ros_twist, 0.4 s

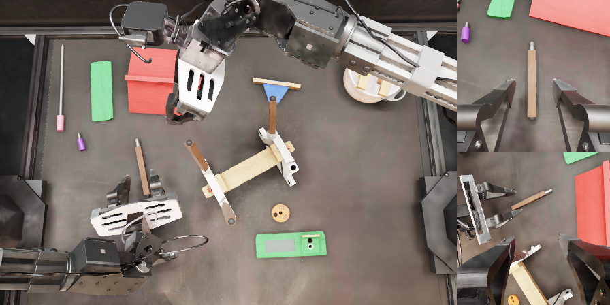R 185 89 207, -24 54 -81, 94 -8 -34, 49. L 92 180 50, 69 15 -71, 22 -97 1, 41. Camera 4 -1 705, 20 1 -98, -1 -100 -1

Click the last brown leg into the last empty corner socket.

right_twist: {linear: {x: 0.000, y: 0.000, z: 0.005}, angular: {x: 0.01, y: 0.00, z: 0.01}}
right_gripper: {position: 0.050}
left_twist: {linear: {x: 0.000, y: -0.002, z: 0.001}, angular: {x: 0.00, y: 0.00, z: 0.00}}
left_gripper: {position: 0.043}
